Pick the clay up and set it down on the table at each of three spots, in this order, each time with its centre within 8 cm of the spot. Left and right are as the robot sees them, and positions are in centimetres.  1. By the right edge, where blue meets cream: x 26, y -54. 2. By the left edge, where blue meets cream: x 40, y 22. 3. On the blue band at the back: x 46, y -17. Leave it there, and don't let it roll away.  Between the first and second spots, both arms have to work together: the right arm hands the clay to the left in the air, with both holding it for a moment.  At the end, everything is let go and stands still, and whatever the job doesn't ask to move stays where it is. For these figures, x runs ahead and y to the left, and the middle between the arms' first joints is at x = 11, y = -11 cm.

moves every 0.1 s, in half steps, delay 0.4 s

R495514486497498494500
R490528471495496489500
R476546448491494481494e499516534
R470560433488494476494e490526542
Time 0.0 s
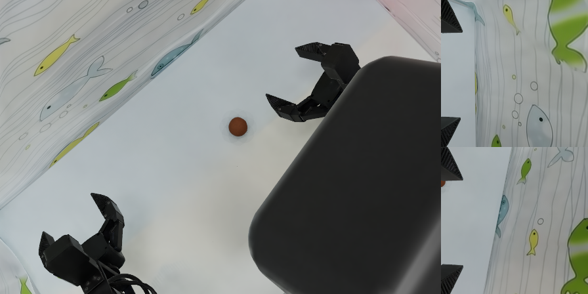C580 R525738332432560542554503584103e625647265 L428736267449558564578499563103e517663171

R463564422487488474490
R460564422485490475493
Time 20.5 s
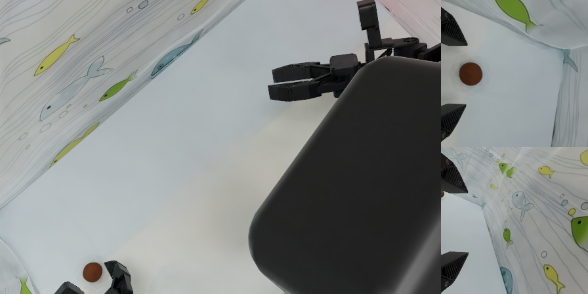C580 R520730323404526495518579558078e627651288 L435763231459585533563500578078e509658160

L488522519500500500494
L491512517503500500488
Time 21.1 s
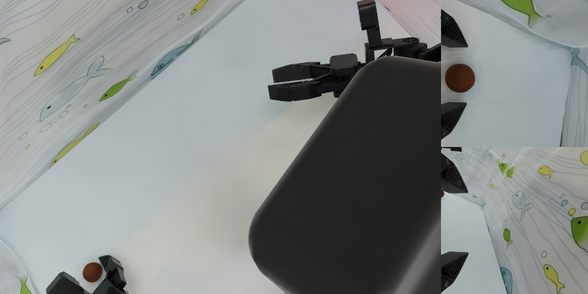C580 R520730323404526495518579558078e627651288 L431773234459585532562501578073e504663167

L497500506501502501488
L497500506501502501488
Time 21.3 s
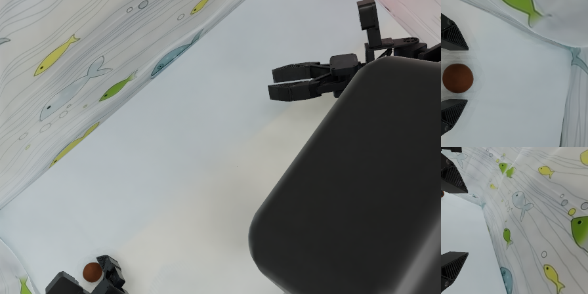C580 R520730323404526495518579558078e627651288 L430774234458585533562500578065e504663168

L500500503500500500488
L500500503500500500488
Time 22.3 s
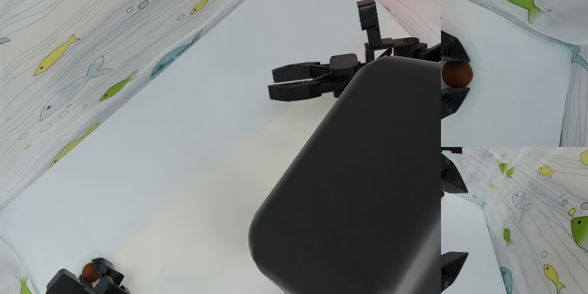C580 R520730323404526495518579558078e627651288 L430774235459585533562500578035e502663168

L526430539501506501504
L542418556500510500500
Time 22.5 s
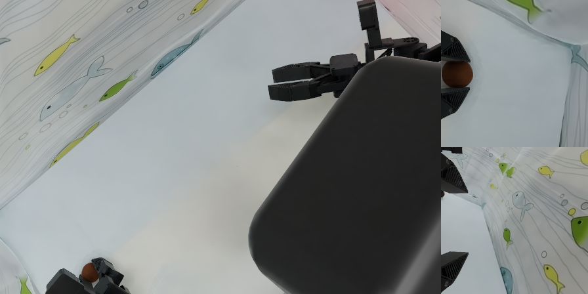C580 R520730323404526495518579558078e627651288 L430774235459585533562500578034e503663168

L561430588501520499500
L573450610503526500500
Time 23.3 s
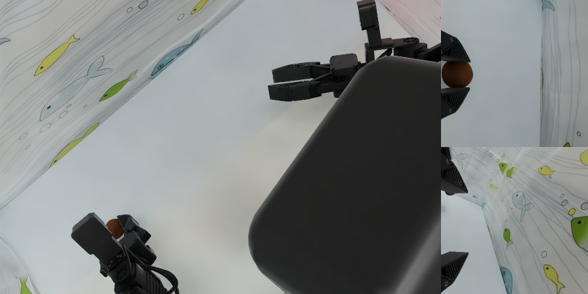C580 R520730323404526495518579558078e627651288 L448756261466585540577501564034e503664169

L575504632503532500500
L575516630501532501500
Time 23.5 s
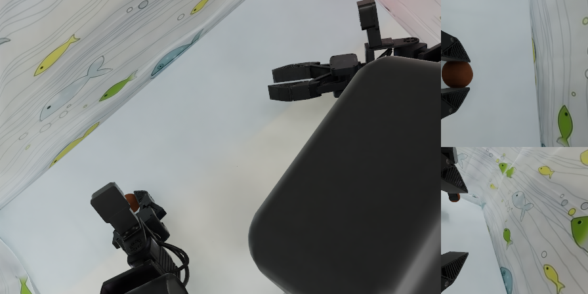C580 R520730323404526495518579558078e627651288 L455756274471585544584500555034e501666175

L564538612500526500500e470510600
L554554598503518500500e474504598
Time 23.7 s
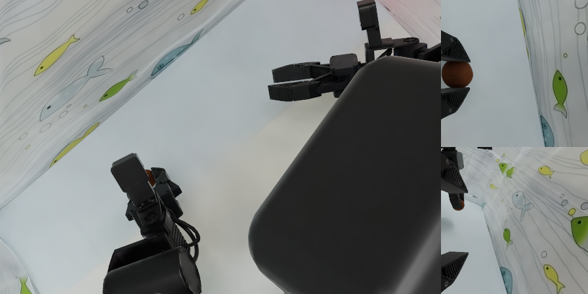C580 R520730323404526495518579558078e627651288 L463756286477585547590500544034e498669182

L528558562501510501500
L519550537
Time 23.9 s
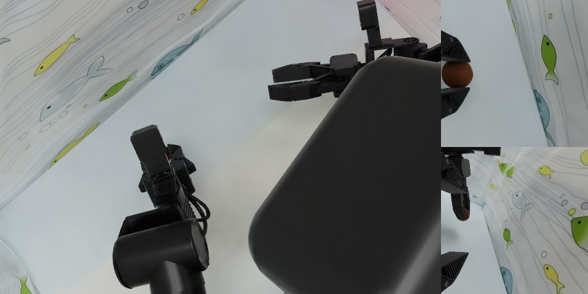C580 R520730323404526495518579558078e627651288 L471758298482585549594500534034e495671191

L509538519
L511528512
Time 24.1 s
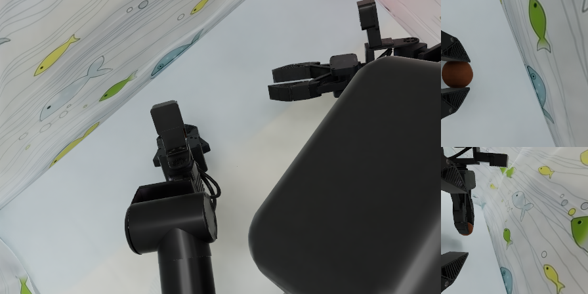C580 R520730323404526495518579558078e627651288 L478762309487585551596499526034e493672200

L508516509e482496519
L507512507e477496516
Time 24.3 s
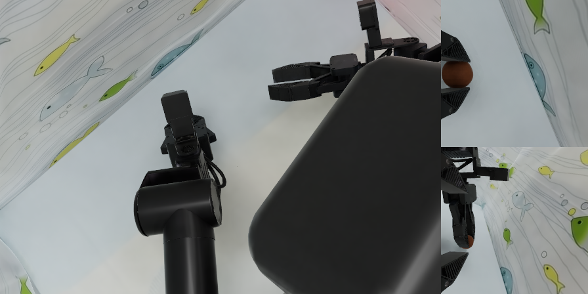C580 R520730323404526495518579558078e627651288 L480768314488585552597500524034e492672207

L494506505
L494502500
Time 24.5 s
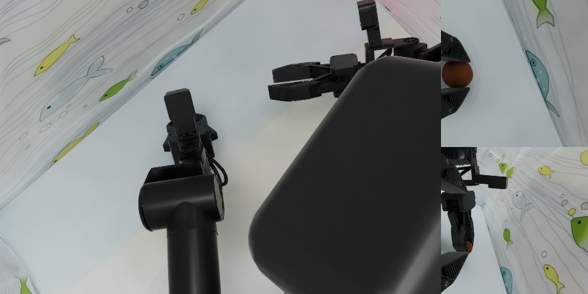C580 R520730323404526495518579558078e627651288 L481772315488585552597500524034e492672210

hold
hold
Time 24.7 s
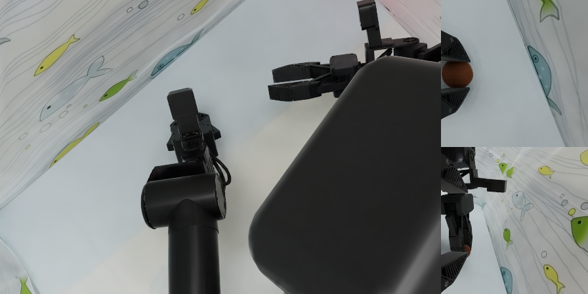C580 R520730323404526495518579558078e627651288 L483773316488585552597499524034e491671212

hold
L501500499500500500540
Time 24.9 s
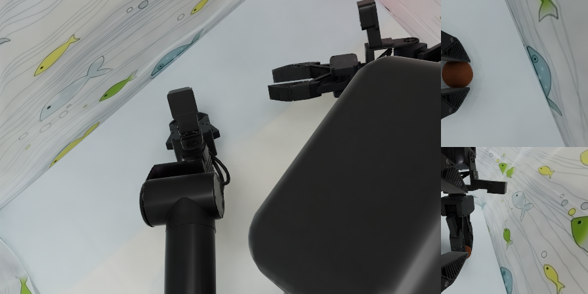C580 R520730323404526495518579558078e627651288 L482774317488585552597500523034e490671213

L501498499500500500540
L505482487500500500536
L508468476499500499518
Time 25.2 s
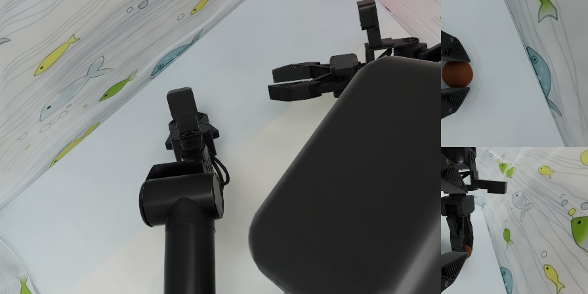C580 R520730323404526495518579558078e627651288 L482774317488585552597500523034e490671213

L510444461499500499507e476500440
L509426451e474496426
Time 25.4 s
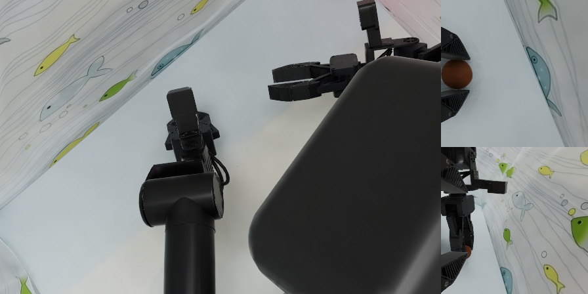C580 R520730323404526495518579558078e627651288 L481773317488585552597500523051e490671212

L509430454
L511442459
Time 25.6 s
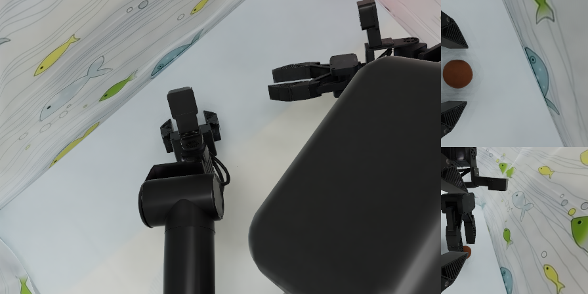C580 R520730323404526495518579558078e627651288 L482771316488585552597500523074e489671210

L507460469
L502470476
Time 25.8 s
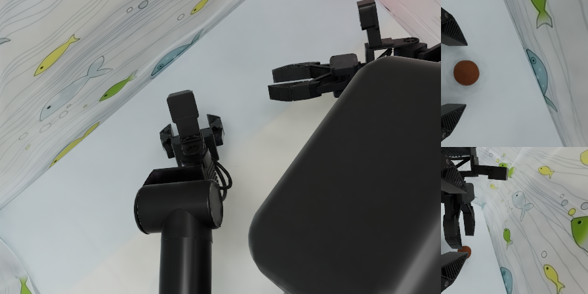C580 R520730323404526495518579558078e627651288 L483765312488585551597499524077e487671204

L502486484
L499496493
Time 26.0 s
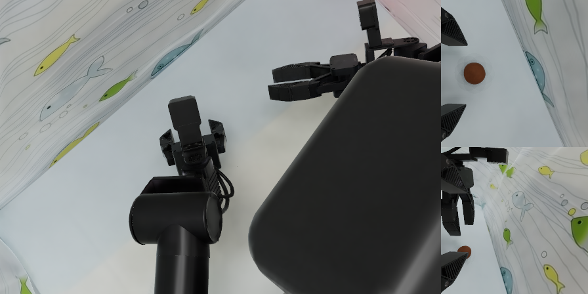C580 R520730323404526495518579558078e627651288 L484758308488585551597500523077e486671198

hold
hold
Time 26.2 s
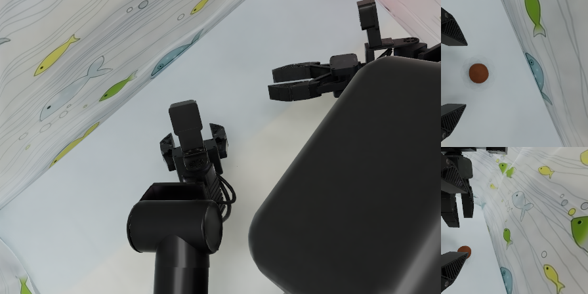C580 R520730323404526495518579558078e627651288 L485754305488585552597500523077e486670195

hold
hold
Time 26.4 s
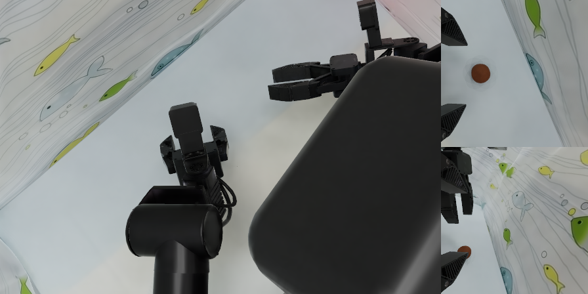C580 R520730323404526495518579558078e627651288 L485752304488585552597500523077e486670193

hold
hold
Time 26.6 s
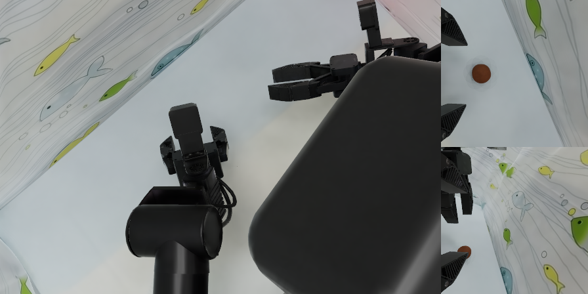C580 R520730323404526495518579558078e627651288 L485752304488585551597500523077e486670193

hold
hold
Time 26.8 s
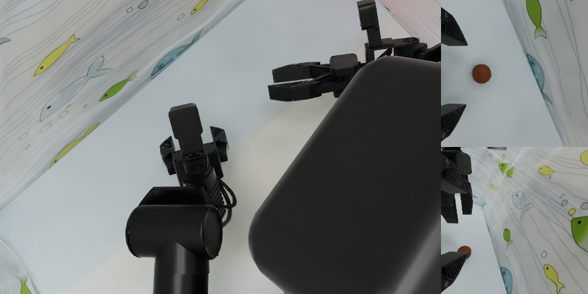C580 R520730323404526495518579558078e627651288 L485753304488585551597500523077e486670193

hold
hold
